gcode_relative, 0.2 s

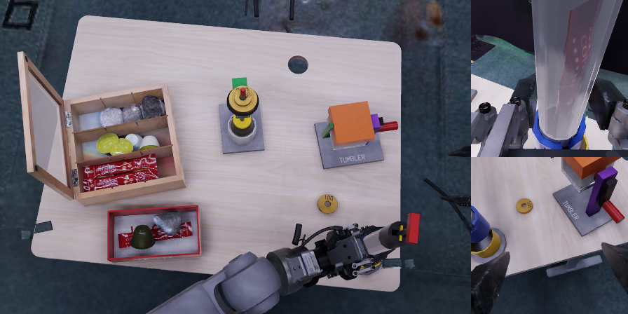R 459 -383 188, 12 66 -74, 98 -18 0, 88. L 332 -276 159, 38 -85 -35, -92 -40 -2, 41. Camera 169 -5 1165, 29 3 -96, 9 -100 0

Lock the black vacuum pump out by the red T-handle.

T1 G91 G1 X0.0 Y0.0 Z0.0 A0.0 B0.0 C0.0 S88.2
T2 G91 G1 X-2.4 Y-4.8 Z0.6 A-0.8 B0.4 C-0.5 S0.0
